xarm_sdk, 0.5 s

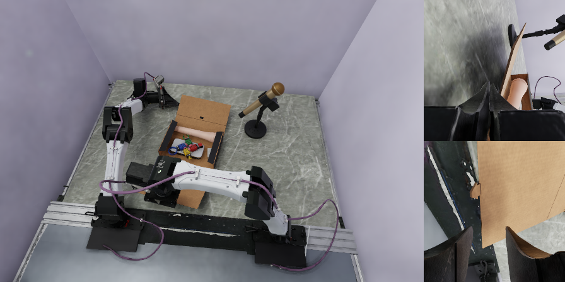R 64 89 145, 11 15 -98, 99 -14 9, 39. L 579 173 43, 29 -95 -14, -27 -22 94, 0. Camera -173 -46 924, 53 2 -85, 8 -100 2
right.set_servo_cartesian([64.2, 88.7, 145.1, 174.9, -9.4, 82.8])
right.set_gripper_position(380)
left.set_servo_cartesian([579.3, 173.0, 42.8, 98.3, -18.7, 14.6])
left.set_gripper_position(0)

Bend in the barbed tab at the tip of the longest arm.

right.set_servo_cartesian([59.2, 108.3, 161.0, 175.1, -13.4, 82.2])
right.set_gripper_position(381)
left.set_servo_cartesian([587.0, 182.3, 46.0, 98.9, -20.3, 16.6])
